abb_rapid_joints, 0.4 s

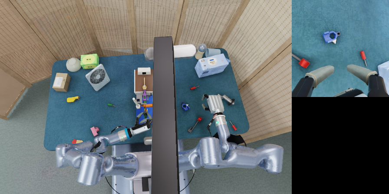R joints -9 -67 27 -113 94 -60 163, 329 -351 184, 36 33 -87, 93 -6 36, 21, tips 3 76 130, 5 122 137, -7 87 84, -25 86 81, -44 91 80. L joints -18 -100 -20 -87 -22 -49 276, 282 7 201, 97 -24 3, -24 -97 0, 17, tips -1 72 135, 1 115 141, 11 83 87, 29 84 82, 48 90 80. Camera -38 22 1253, 37 -2 -93, -8 -100 -1
T_ROB_R: MoveAbsJ [-9.3,-66.9,26.6,-112.5,94.0,-60.3,162.7], vmax, fine, tool0;
T_ROB_R: g_MoveTo 20.6;
T_ROB_R: Set_thumb [2.9,76.4,130.3];
T_ROB_R: Set_index [5.2,121.6,137.2];
T_ROB_R: Set_middle [-6.9,86.8,83.8];
T_ROB_R: Set_ring [-25.1,86.2,80.7];
T_ROB_R: Set_little [-44.3,91.0,80.2];
T_ROB_L: MoveAbsJ [-17.8,-100.0,-19.9,-87.2,-21.7,-49.4,275.6], vmax, fine, tool0;
T_ROB_L: g_MoveTo 16.9;
T_ROB_L: Set_thumb [-1.2,72.5,134.6];
T_ROB_L: Set_index [1.1,114.7,141.5];
T_ROB_L: Set_middle [11.1,82.8,87.1];
T_ROB_L: Set_ring [29.0,83.6,82.3];
T_ROB_L: Set_little [47.7,89.6,80.0];

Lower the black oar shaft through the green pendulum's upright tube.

T_ROB_R: g_MoveTo 25.3;
T_ROB_R: Set_thumb [2.9,77.3,130.1];
T_ROB_R: Set_index [5.2,121.6,137.1];
T_ROB_L: MoveAbsJ [-17.4,-101.9,-20.1,-83.7,-20.3,-51.1,275.0], vmax, fine, tool0;
T_ROB_L: g_MoveTo 0.0;
T_ROB_L: Set_thumb [-1.3,72.2,134.7];
T_ROB_L: Set_middle [11.1,82.8,87.0];
